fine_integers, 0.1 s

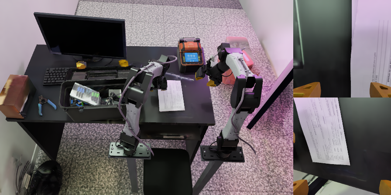R 339 -139 164, 8 47 -88, -12 -87 -48, 65. L 354 100 61, 20 0 -98, 8 -100 2, 45. Camera -464 132 1143, 57 2 -82, 4 -100 0
33895,-13943,16440,-26381,1804,-680,6526,35445,10029,6086,31158,1342,3172,4452

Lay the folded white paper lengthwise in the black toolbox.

33895,-13943,16440,-26381,1803,-685,6546,35072,10081,4659,31419,1312,2945,4402
